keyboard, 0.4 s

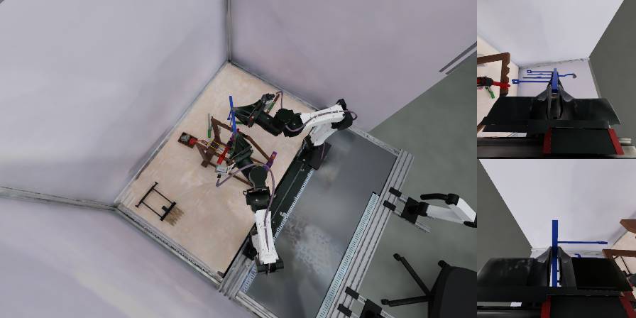R -9 807 439, -83 -12 55, -16 99 -2, 12. L -5 805 322, -59 -8 80, 16 -99 2, 12. Camera 1298, 1 96 28, 100 -1 0

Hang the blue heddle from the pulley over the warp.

R> z33 L> x12
